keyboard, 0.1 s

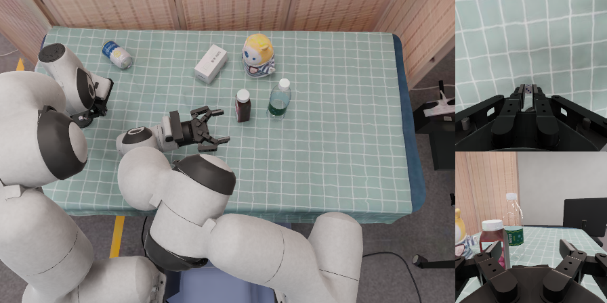R -22 936 404, 98 -1 21, 21 0 -98, 85. L -451 1009 495, 0 100 0, -20 0 -98, 11. Camera 1071, -1 95 32, 100 1 0

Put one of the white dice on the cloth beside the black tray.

L> x11
